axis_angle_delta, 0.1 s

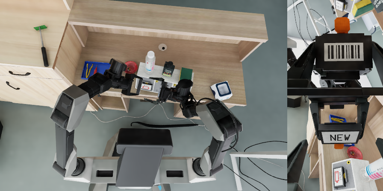R 348 -45 278, 32 93 -18, 88 -23 41, 98. L 374 5 248, 13 -72 -68, 88 -23 41, 76. Camera 54 -10 1018, 33 -1 -94, 0 -100 1

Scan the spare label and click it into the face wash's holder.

right position: 0.1 0.2 -0.2; rotation: -0.65 0.38 0.65 0.4; gripper: 9.9
left position: -0.1 -0.1 0.5; rotation: -0.85 -0.51 -0.14 0.8; gripper: 3.5
